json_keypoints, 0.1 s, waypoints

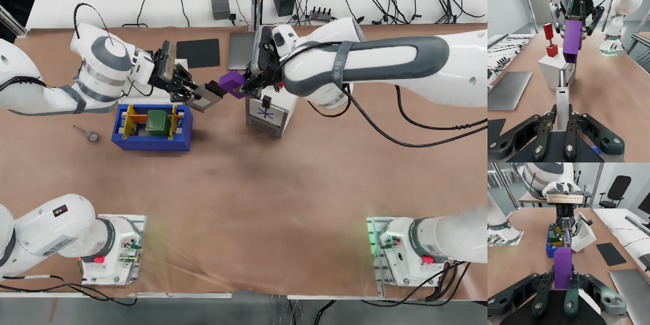R 439 59 311, 14 73 -67, 99 -14 6, 31. L 465 206 232, 0 -72 -69, -100 0 0, 25. Camera -16 32 933, 31 2 -95, 0 -100 -2
{"right": {"points": [422.1, -28.2, 390.8, 414.0, 63.0, 309.1, 464.7, 56.0, 312.3]}, "left": {"points": [465.1, 292.5, 314.9, 442.8, 206.2, 231.5, 487.9, 206.3, 231.5]}}

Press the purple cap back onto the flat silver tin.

{"right": {"points": [438.1, -17.3, 386.3, 445.6, 72.4, 306.3, 465.4, 69.7, 307.5]}, "left": {"points": [466.3, 292.3, 314.9, 454.9, 206.2, 231.5, 474.9, 206.1, 231.3]}}
